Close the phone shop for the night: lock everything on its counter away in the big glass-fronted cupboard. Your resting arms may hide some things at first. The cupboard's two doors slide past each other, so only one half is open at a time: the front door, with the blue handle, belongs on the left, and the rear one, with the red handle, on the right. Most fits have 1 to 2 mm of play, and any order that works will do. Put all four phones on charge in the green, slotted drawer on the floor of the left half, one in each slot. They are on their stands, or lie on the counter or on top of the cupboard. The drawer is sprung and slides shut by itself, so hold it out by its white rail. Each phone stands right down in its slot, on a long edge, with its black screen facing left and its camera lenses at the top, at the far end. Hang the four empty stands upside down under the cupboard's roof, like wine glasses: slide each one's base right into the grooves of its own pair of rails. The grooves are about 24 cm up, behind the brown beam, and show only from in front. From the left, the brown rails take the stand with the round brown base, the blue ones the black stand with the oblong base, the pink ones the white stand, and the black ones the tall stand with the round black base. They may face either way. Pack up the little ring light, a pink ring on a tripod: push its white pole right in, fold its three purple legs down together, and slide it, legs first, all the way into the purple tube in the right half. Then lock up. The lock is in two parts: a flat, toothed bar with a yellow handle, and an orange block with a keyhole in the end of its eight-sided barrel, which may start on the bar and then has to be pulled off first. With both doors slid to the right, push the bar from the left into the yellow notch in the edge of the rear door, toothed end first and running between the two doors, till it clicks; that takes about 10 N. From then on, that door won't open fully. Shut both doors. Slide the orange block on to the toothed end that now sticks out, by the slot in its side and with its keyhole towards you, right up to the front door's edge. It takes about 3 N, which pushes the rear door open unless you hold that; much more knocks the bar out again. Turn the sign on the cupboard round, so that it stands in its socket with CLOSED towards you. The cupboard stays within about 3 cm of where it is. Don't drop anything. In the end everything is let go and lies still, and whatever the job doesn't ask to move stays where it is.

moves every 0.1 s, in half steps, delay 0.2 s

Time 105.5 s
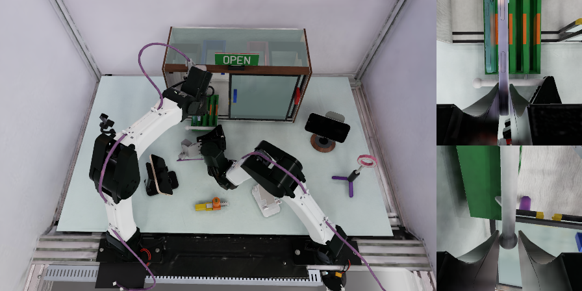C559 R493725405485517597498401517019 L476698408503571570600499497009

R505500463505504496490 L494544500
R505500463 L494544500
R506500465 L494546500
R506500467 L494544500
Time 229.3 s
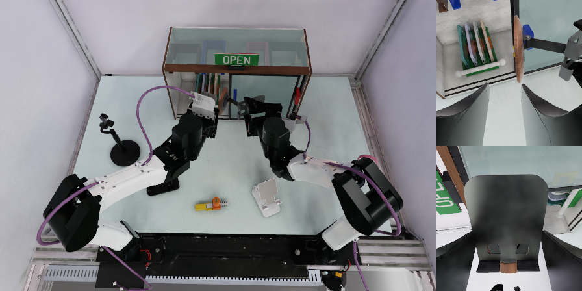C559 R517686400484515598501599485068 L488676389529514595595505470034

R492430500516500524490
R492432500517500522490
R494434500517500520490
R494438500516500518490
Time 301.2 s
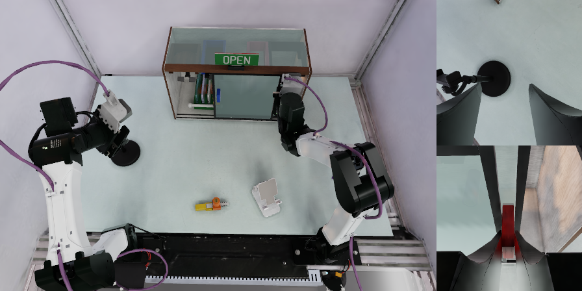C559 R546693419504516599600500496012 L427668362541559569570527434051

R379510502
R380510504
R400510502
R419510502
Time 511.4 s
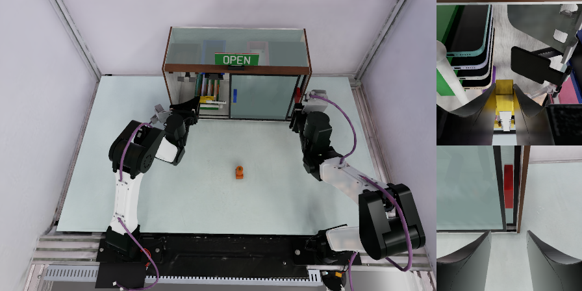C559 R562691400504517598600500496037 L473709429512499599499400499018

L504518513
L505518511
L506518513
L505520509
L504516505
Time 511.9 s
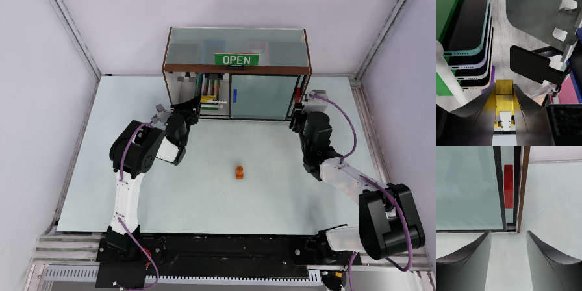C559 R562691400504517598600500496037 L473709429511499599499400499018

L501510502
hold
hold
hold
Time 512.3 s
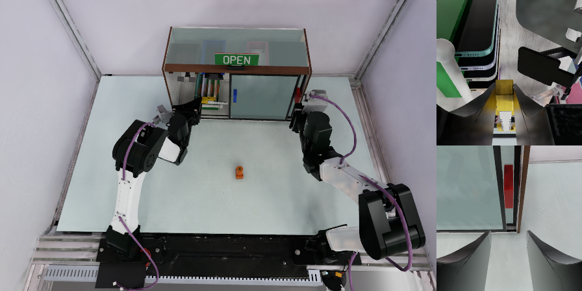C559 R562691400504517598600500496037 L474711430510501599500400501018

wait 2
L504494499
L508492498499498498490
L513490496
L520490496
L516488497
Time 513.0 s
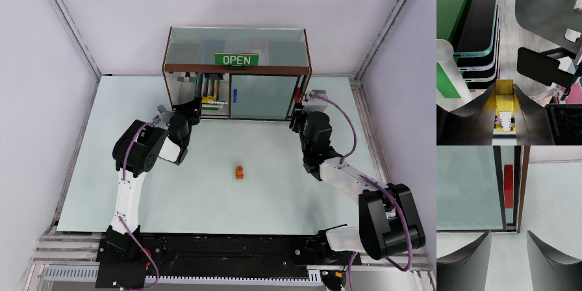C559 R562691400504517598600500496037 L474711430510501600500400501018

L512486498
L510490499
L510492499
L515490500
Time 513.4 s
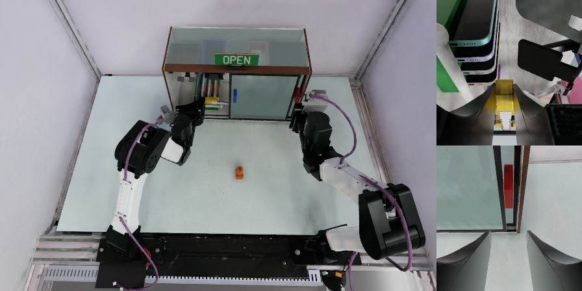C559 R562691400504517598600500496037 L477711429510501600501400501018

L518494498
L515496500
L515500500
L514504498
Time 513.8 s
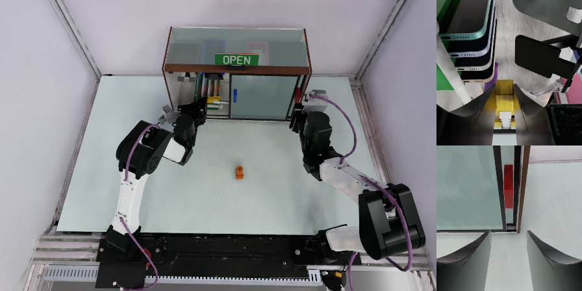C559 R562691400504517598600500496037 L480710429510500600500400500018

L512504498
L516506497
L516504499
L515504500
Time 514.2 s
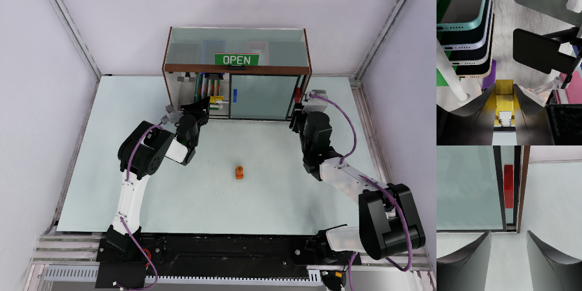C559 R562691400504517598600500496037 L482709429510500600500400500018

L515506500
L515506500
L515506500
L515506500
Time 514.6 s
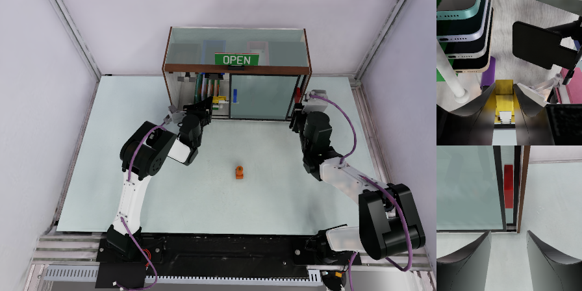C559 R562691400504517598600500496037 L485709429510499600500400499018

L516504497
L514506498
L514506498
L516506499
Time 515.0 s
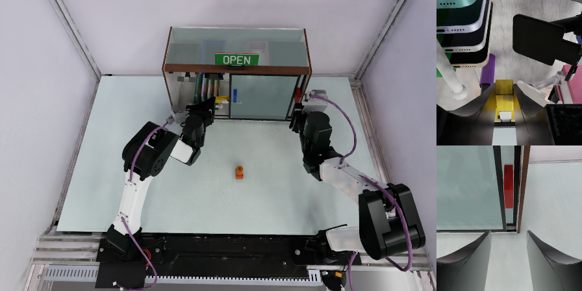C559 R562691400504517598600500496037 L487709429510499600500400499018

L515506500
L516504499
L516506499
L518504498
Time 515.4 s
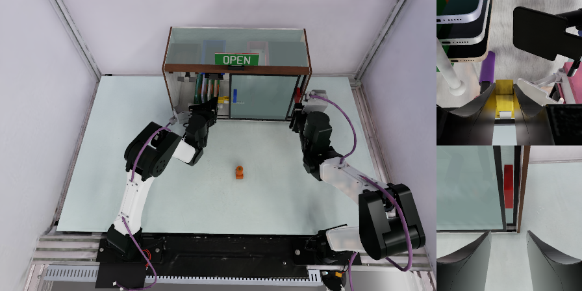C559 R562691400504517598600500496037 L490709428509500600500400500018

L516502497
L500500500500500500490
L500500500
hold
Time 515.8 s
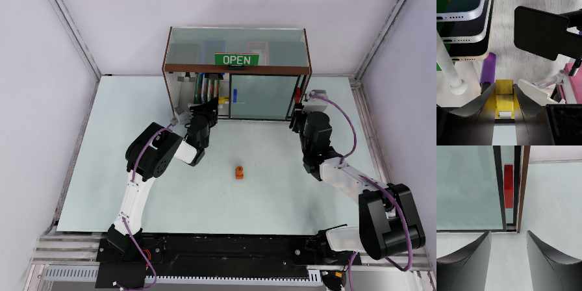C559 R562691400504517598600500496037 L490710428507500600500400500018

hold
L504498501499504498490
L509496501499506498490
L509490501499506498490
L508486500499506498490
L511492501499506498490
L513496500499506498490
L513496500499506498490
L513496500499506498490
L513496500499506498490
L513496500499506498490
L513496500499506498490
L513496500499506498490
L513496500499506498490
L513496500499506498490
L507498502499506498490
L503500501499506498490
L504496501499506498490
L508494500499506498490
L510490499499506498490
L508484500499506498490
L509484501499506498490
L511482501499506498490
L511488501499506498490
L513494500499506498490
L513496500499506498490
L513496500499506498490
L513496500499506498490
L513496500499506498490
L513496500499506498490
L513496500499506498490
L513496500499506498490
L513496500499506498490
L513496500499506498490
L506498500499506498490
L503500501499506498490
L504496501499506498490
L508494500499506498490
L508490500499506498490
L508484500499506498490
L508480500499506498490
L508476500499506498490
L508480500499506498490
L511482501499506498490
L511488501499506498490
L513494500499506498490
L513496500499506498490
L513496500499506498490
L513496500499506498490
L513496500499506498490
L513496500499506498490
L513496500499506498490
L513496500499506498490
L513496500499506498490
L513496500499506498490
L509498501499506498490
L503500501499506498490
L506496500499506498490
L508492500499506498490
L508488500499506498490
L508484500499506498490
L508480500499506498490
L508476500499506498490
L508472500499506498490
L510468499499506498490
L511474501
L511480501
L511482501501506497490
L513488500501506497490
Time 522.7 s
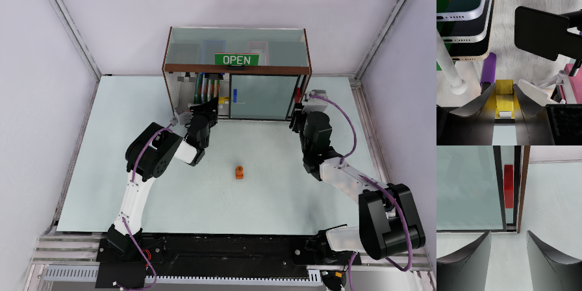C559 R562691400504517598600500496037 L490710428507500600500400500018

L513494500501506497490
L513496500501506497490
L513496500501506497490
L513496500501506497490
L513496500501506497490
L513496500501506497490
L513496500501506497490
L513496500501506497490
L513496500501506497490
L513496500501506497490
L498496501501506497490
L484498503501506497490
L470498503501506497490
L464500499501508497490
L451500498
L440500496
L440492496
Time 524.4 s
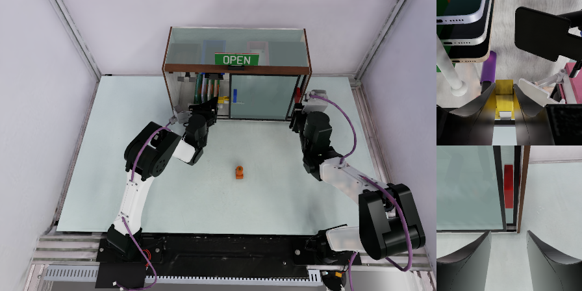C559 R562691400504517598600500496037 L489710429510501600500400501018

L443484493
L448476493507502496490
L453468492507502496490
L460462492509502495490
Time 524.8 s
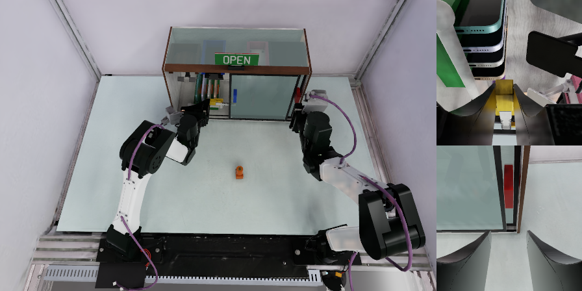C559 R562691400504517598600500496037 L481714430510504599501400504018

L470458491509502495490
L474454491511500495490
L474452491511500495490
L470452491511500495490
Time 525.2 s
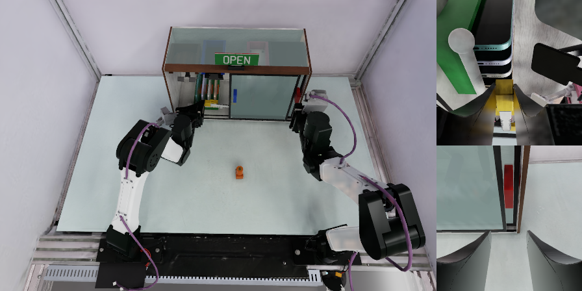C559 R562691400504517598600500496037 L476716430510505599502400505018

L464454492511500495490
L464454492511500495490
L470454493511500495490
L480454490511500495490
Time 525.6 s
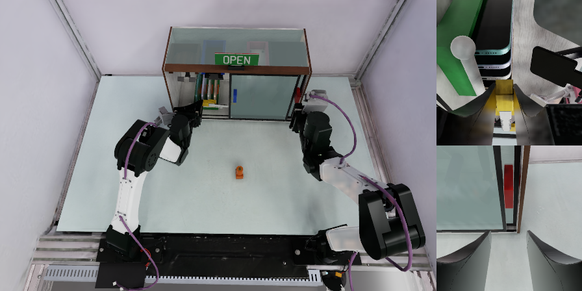C559 R562691400504517598600500496037 L474716430510505599502400505018

L486454490511500495490
L486452490511500495490
L486452490511500495490
L486454490511500495490
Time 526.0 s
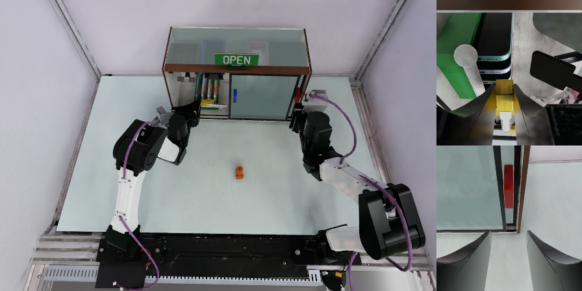C559 R562691400504517598600500496037 L473716430510505599502400505018

L487456492511498495490
L489470497509498495490
L493490498
L497506499
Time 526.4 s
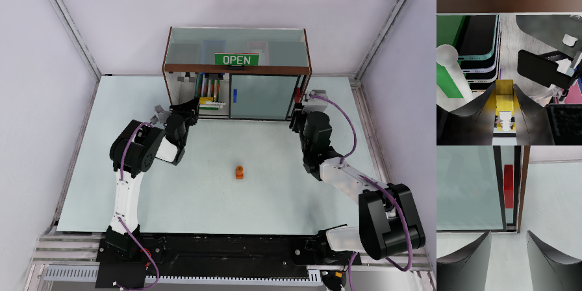C559 R562691400504517598600500496037 L472710429510500599500400500018

L499512498
L500512500
L500510500
L500510500
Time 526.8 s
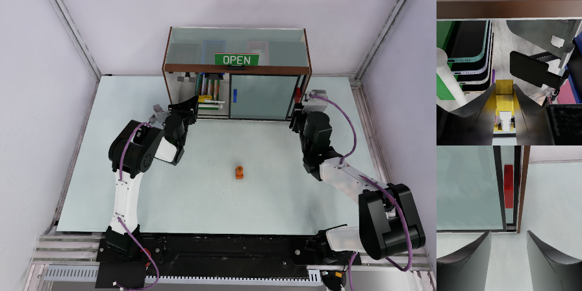C559 R562691400504517598600500496037 L471709429510498599499400499018

L500510500
L500510500
L500510500
L500510500
L500510500
L500510500
L500510500
L500510500
L500508500
L500508500
L500508500
L507508502
L511508503
L518508503497500503490
L521508506
L517504507
L517500507
L515494508
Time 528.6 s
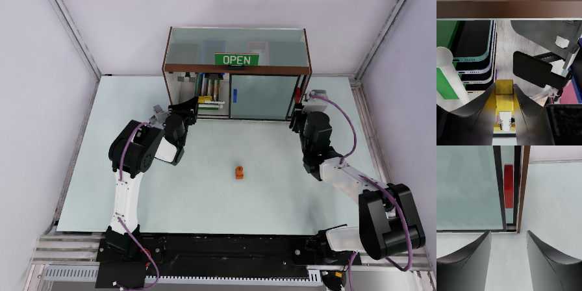C559 R562691400504517598600500496037 L471710429510500600499400500018

L513492508
L511490507
L506492505
hold
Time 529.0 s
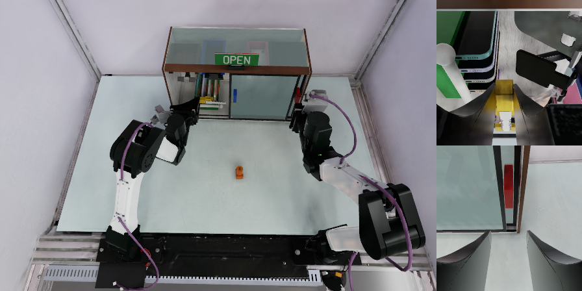C559 R562691400504517598600500496037 L472710430510501599499400501018

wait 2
L506498500
L510496499
L516496499
L520498498
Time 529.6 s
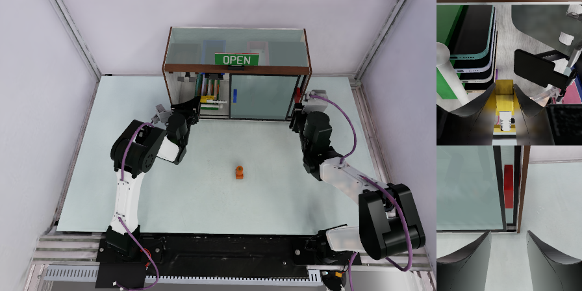C559 R562691400504517598600500496037 L473710430510500600499400500018

L520500498
L518502498
L514506498
L514506498
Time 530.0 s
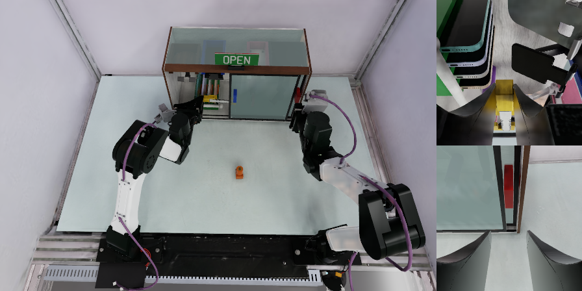C559 R562691400504517598600500496037 L476709430510500599499400500018

L516506497
L514504498
L516502497
L516502499
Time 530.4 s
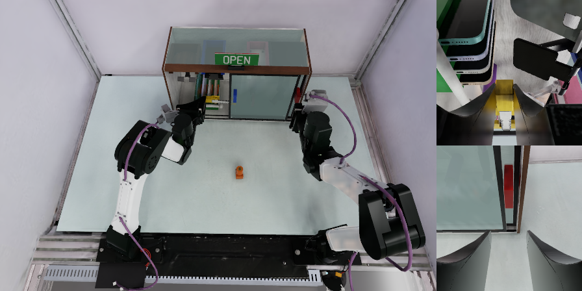C559 R562691400504517598600500496037 L478710429510500600500400500018

L513502500
L515502500
L516504497
L514504498
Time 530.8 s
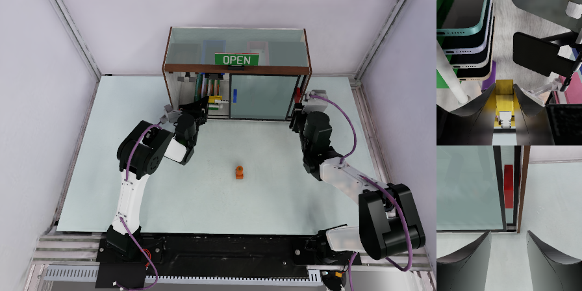C559 R562691400504517598600500496037 L481709429510500599499400500018

L516504497
L516502499
L515502500
L516502499
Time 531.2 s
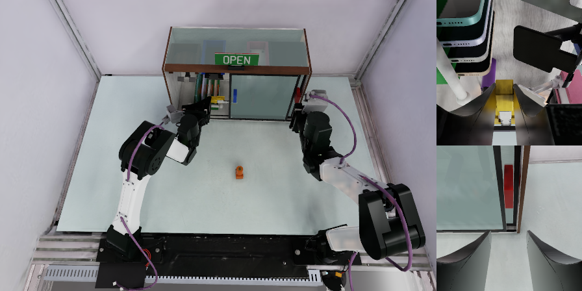C559 R562691400504517598600500496037 L483710429510500599500400500018

L516504497
L514506498
L516504497
L516504499
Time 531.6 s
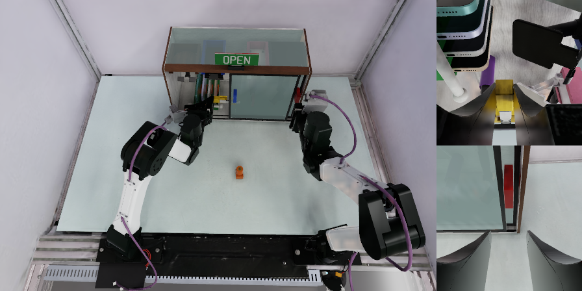C559 R562691400504517598600500496037 L486709429510500599499400500018

L514504498
L516504499
L516504497
L515504500
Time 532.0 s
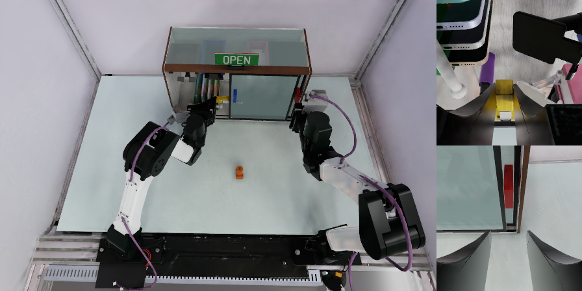C559 R562691400504517598600500496037 L488709429510500599499400500018

L516504497
L516502499
L518502498
L500500500500500500490
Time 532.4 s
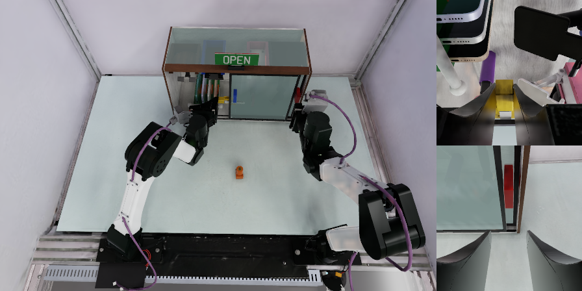C559 R562691400504517598600500496037 L490710429509500600500400500018

L500500500
hold
hold
L504498499
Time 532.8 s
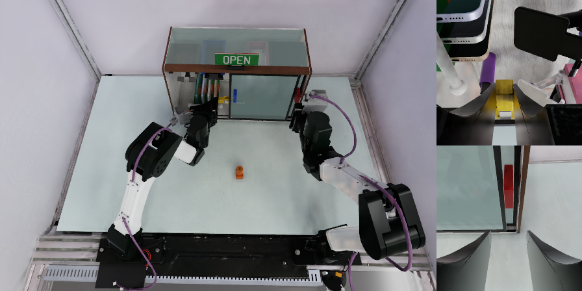C559 R562691400504517598600500496037 L490710428507500600500400500018

L506494500499506498490
L506490500499506498490
L508486500
L508484500
L508480500
L510486499
L515492500
L515492500
L515492500
L515492500
L515492500
L515492500
L515492500
L515490500
L515490500
L515492500
L506494500
L500500500
L504496499
L508490500
L508486500
L508482500
L508478500
L510476499
L512482498
L513488500
L515492500
L515492500
L515492500
L515492500
L515492500
L515492500
L515492500
L515492500
L515492500
L506496500
L500500500
L504496499
L508490500
L508486500
L508482500
L508476500
L508472500
L510474499
L510476499
L512484498
L513488500
L515492500
L515492500
L515492500
L515492500
L515492500
L515492500
L515492500
L515492500
L515492500
L506496500
L500498500
L504494499
L508490500
L508486500
L508482500
L508476500
L508472500
L508468500
L508462500
L510468499
L510476499
L512478498
L512484498
L514488498
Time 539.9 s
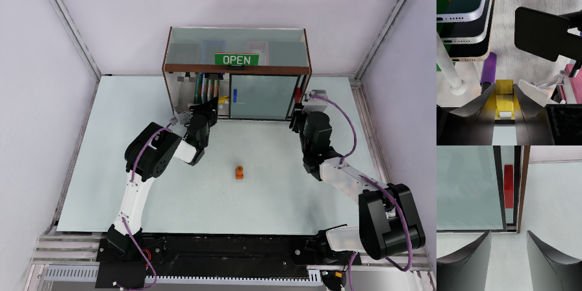C559 R562691400504517598600500496037 L490710428507501600500400501018

L515492500
L515492500
L515492500
L515490500
L515490500
L515492500
L515492500
L515492500
L515490500
L500492500
L485494500503504497490
L471494501
L460496500501506497490
L451496498501506497490
L441496498
L440490496
L444478495507504496490
